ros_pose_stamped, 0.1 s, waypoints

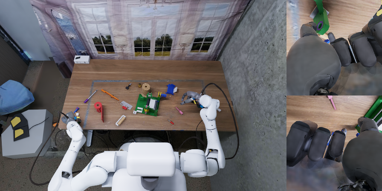R 474 -269 181, -21 39 -90, -85 37 36, 32, tips -66 -140 234, -63 -181 234, -26 -135 139, -12 -144 129, 5 -151 122. L 377 554 52, 0 0 -100, 47 88 0, 32, tips -69 148 218, -69 189 219, -32 147 125, -13 153 117, 9 153 118. Camera -107 31 1335, 48 0 -88, 1 -100 1
right_pose: {position: {x: 0.4742, y: -0.2691, z: 0.1811}, orientation: {x: -0.512, y: 0.828, z: 0.228, w: 0.012}}
right_gripper: {position: 0.0319}
right_thumb: {thumb_x: -0.0660, thumb_y: -0.1400, thumb_z: 0.2336}
right_index: {index_x: -0.0633, index_y: -0.1806, index_z: 0.2337}
right_middle: {middle_x: -0.0260, middle_y: -0.1349, middle_z: 0.1388}
right_ring: {ring_x: -0.0118, ring_y: -0.1436, ring_z: 0.1287}
right_little: {little_x: 0.0054, little_y: -0.1509, little_z: 0.1224}
left_pose: {position: {x: 0.3768, y: 0.5544, z: 0.0523}, orientation: {x: 0.243, y: 0.970, z: -0.001, w: 0.002}}
left_gripper: {position: 0.0319}
left_thumb: {thumb_x: -0.0692, thumb_y: 0.1480, thumb_z: 0.2184}
left_index: {index_x: -0.0695, index_y: 0.1895, index_z: 0.2186}
left_middle: {middle_x: -0.0316, middle_y: 0.1469, middle_z: 0.1248}
left_ring: {ring_x: -0.0130, ring_y: 0.1533, ring_z: 0.1169}
left_little: {little_x: 0.0087, little_y: 0.1527, little_z: 0.1184}

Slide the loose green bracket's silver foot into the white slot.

right_pose: {position: {x: 0.4741, y: -0.2696, z: 0.1806}, orientation: {x: -0.514, y: 0.828, z: 0.223, w: 0.012}}
right_gripper: {position: 0.0311}
left_pose: {position: {x: 0.3761, y: 0.5534, z: 0.0428}, orientation: {x: 0.243, y: 0.970, z: -0.004, w: 0.002}}
left_gripper: {position: 0.0312}
left_thumb: {thumb_x: -0.0693, thumb_y: 0.1479, thumb_z: 0.2184}
left_index: {index_x: -0.0696, index_y: 0.1898, index_z: 0.2186}
